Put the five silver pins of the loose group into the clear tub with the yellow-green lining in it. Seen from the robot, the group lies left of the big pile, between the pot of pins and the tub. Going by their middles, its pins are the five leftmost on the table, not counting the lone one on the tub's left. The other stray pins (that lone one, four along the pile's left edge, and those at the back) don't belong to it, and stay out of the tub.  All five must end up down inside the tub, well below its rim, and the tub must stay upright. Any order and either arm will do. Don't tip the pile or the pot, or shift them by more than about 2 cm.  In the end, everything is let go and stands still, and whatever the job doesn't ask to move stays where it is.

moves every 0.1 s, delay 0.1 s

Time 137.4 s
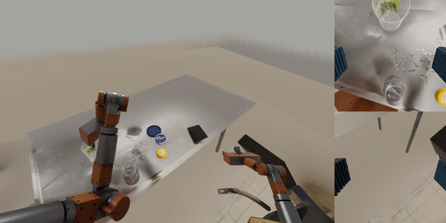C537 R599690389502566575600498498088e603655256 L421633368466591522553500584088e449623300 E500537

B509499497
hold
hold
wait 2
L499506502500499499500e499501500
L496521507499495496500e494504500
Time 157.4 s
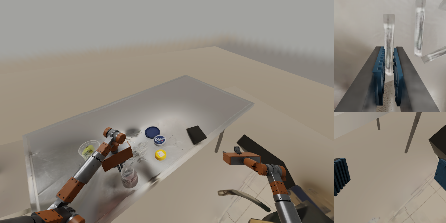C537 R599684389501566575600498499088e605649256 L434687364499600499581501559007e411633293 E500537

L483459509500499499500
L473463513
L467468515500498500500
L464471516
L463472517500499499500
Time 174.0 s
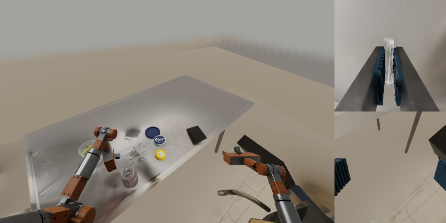C537 R599684389501566575600498499088e605649256 L420692370500600501545501411007e418632293 E500537

L500495500
L500490500
L500480501
L499472501
L494463504502493499500
L489457506502486498500
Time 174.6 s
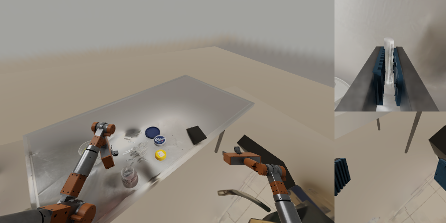C537 R599684389501566575600498499088e605649256 L419683370500600500547500412007e418631295 E500537

L483459510502484497500
L478461513503483497500
L472465514503483498500
L468468516503483498500
L465470517503483498500
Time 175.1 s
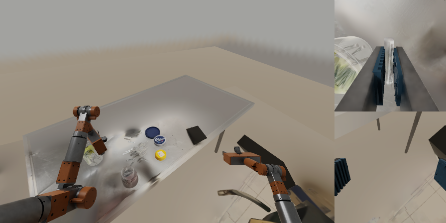C537 R599684389501566575600498499088e605649256 L408662375504600505572501430007e417623303 E500537

L464472517503483498500
L468476515503483498500
L472480513503484498500
L485489507501491499500
L497497502
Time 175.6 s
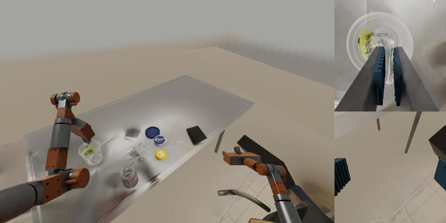C537 R599684389501566575600498499088e605649256 L391649383505599512589501455007e410615311 E500537

hold
hold
hold
L499517503e497506495
L496557506499501501500e489518485
L493587501497500501500e483525477
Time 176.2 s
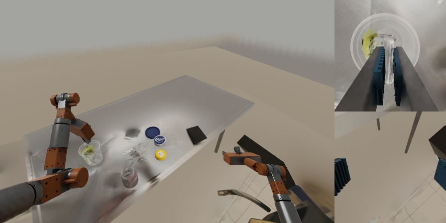C537 R599684389502566575600498499088e605649256 L390656385505599512589501455007e409616310 E500537

L494573494497499500500e486520480
L496531493e494509491
L498505498
hold
hold
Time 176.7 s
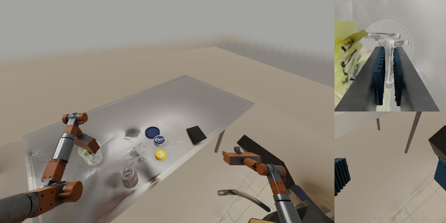C537 R599684389501566575600498499088e605649256 L389679384505599509590500456008e404623304 E500537

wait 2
L501506500
L501512500
L501510500
L501506500
L500506500
L500504500500500501511
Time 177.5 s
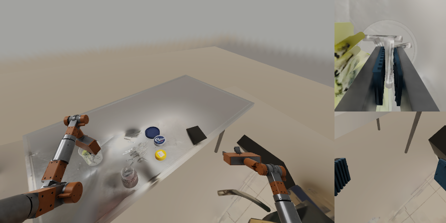C537 R599684389501566575600498499088e605649256 L389682384505599509590500456008e404623303 E500537

L500501499500500501511
L500500500500500500506
hold
hold
hold
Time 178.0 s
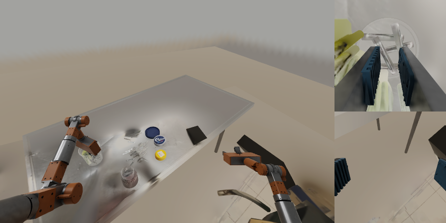C537 R599684389501566575600498499088e605649256 L389683384504600509590501456018e404624303 E500537

L500494500
L500488500
L500479501
L501472500
L501462501503500499500
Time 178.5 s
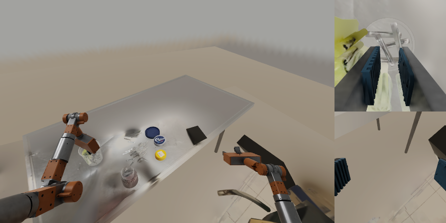C537 R599684389501566575600498499088e605649256 L388675383504600509590501456018e405622304 E500537

L501454501505500498500
L506453499505500498540
L511454496505500498540
L518457492505500497540
L523460489505500497540
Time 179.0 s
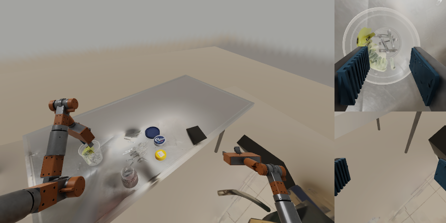C537 R599684389501566575600498499088e605649256 L392653382507598516590501456047e407620306 E500537

L528464487505500498535
L531467486505500498523
L530473486505501497510
L527479487505501497500
L515489493503500499500
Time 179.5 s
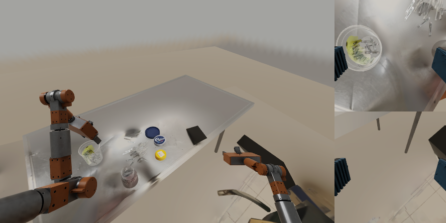C537 R599684389501566575600498499088e605649256 L406635374511596525590501456088e418620307 E500537

L504498499
hold
hold
hold
hold
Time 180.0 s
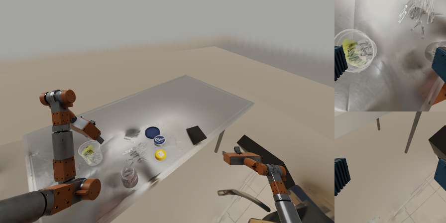C537 R599684389501566575600498499088e605649256 L410633373512595527590501455088e421620306 E500537

hold
hold
hold
hold
hold
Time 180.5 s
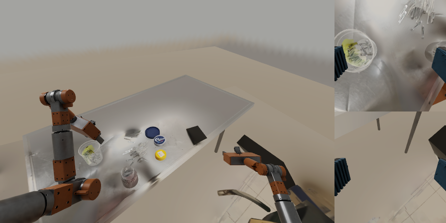C537 R599684389501566575600498499088e605649256 L410633373512595527590501455088e421620306 E500537

hold
hold
hold
hold
hold
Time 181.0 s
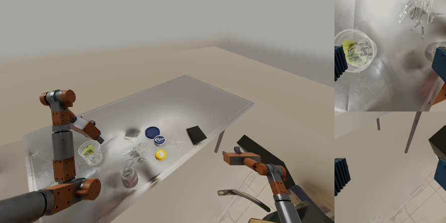C537 R599684389501566575600498499088e605649256 L410633373512595527590501455088e421620306 E500537

done
